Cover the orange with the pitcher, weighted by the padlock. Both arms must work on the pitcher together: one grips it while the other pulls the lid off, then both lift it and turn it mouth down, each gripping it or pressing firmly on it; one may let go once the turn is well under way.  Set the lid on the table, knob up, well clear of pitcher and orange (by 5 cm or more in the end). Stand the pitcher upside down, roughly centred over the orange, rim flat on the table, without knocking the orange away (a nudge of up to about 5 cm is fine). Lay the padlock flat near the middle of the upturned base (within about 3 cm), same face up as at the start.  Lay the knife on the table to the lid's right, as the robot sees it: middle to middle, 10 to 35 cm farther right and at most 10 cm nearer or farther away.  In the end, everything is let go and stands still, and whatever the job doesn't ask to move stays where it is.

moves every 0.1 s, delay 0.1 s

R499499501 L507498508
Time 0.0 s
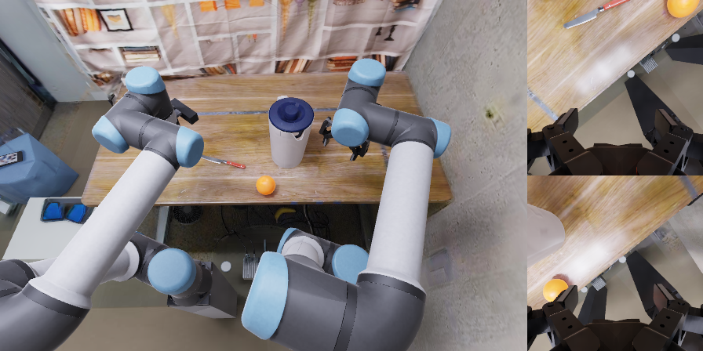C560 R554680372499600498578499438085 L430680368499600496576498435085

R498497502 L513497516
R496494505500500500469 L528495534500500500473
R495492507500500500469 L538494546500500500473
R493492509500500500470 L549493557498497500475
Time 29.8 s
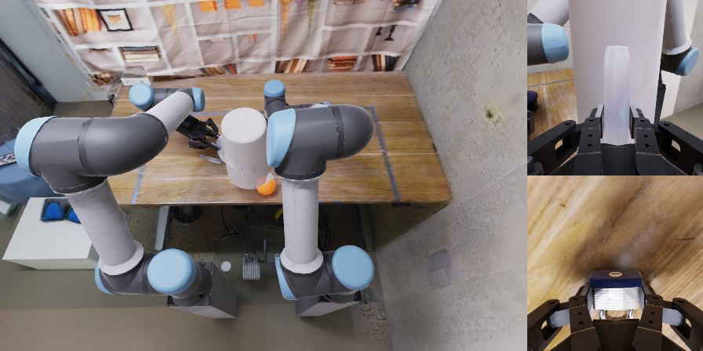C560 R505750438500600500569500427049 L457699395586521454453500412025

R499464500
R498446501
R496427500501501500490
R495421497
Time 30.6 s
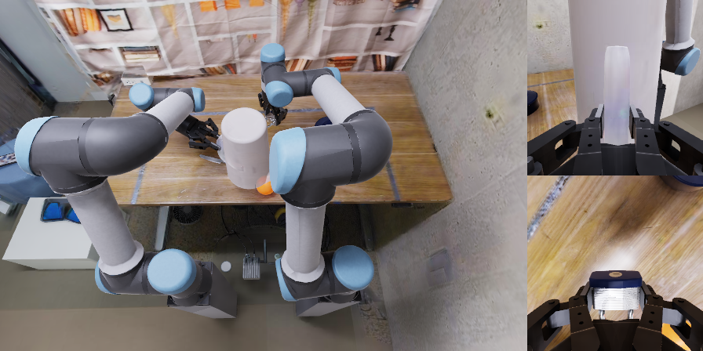C560 R503709434500600499567499426049 L457699395586521454453500412025

R496422489
R496429490501501500490
R497450494
R498467497
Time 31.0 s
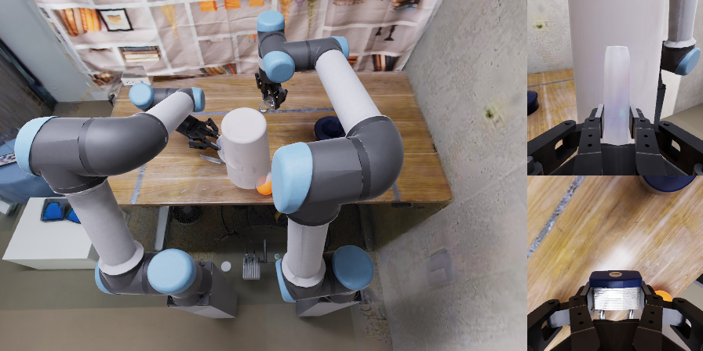C560 R502683430500600499566499425049 L457699395586521454453500412025

R500485499
R500491499
R500495500
R500495500
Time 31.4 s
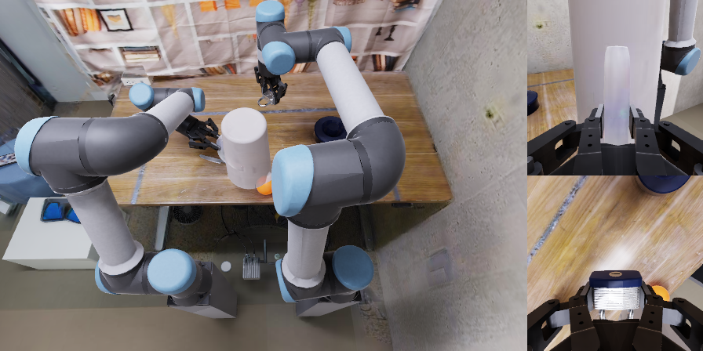C560 R502678430500600499566499425049 L457699395586521454453500412025

R500495500
R500495500
R500495500
R500497500
R500497500
R500497500
R500497500
R500497500
R500497500
hold
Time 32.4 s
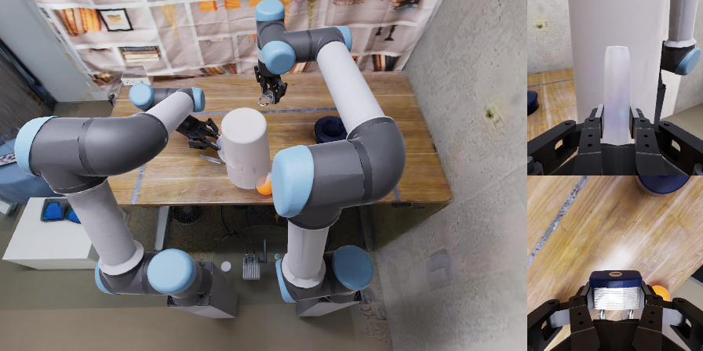C560 R502678430500600499566499425049 L457699395586521454453500412025

hold
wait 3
L507501499
L515502499
L529510497
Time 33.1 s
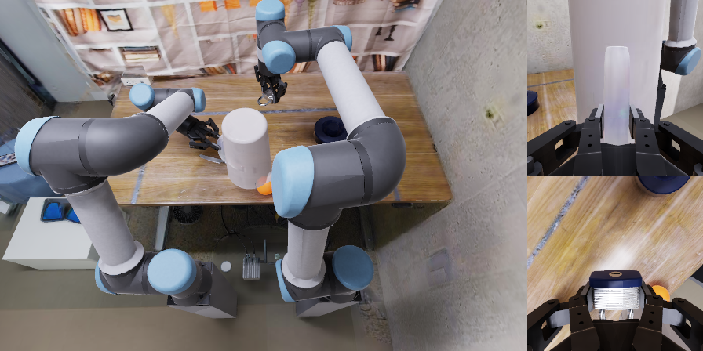C560 R502677430500600500566499425049 L459699395586521454453500412025

L538517496
L535531496
L526538498
L512545499
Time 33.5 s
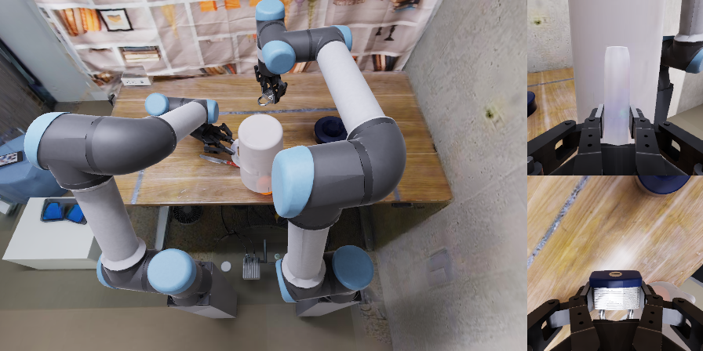C560 R502677430500600500566499425049 L470707393586521454453500412025

R500500499 L506547499
R499500487 L501544500
R499499476 L501539500
R497498452 L501529499
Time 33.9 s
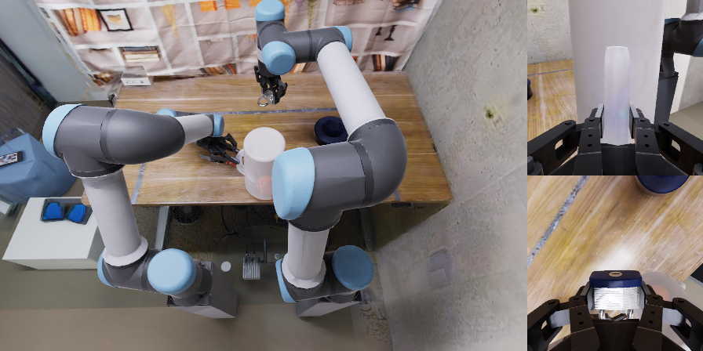C560 R502677427500600500566500425049 L472722393586521454453501412025

R496496437 L501522499
R495497423 L501514499
R495498422 L501510499
R496503425 L501507499
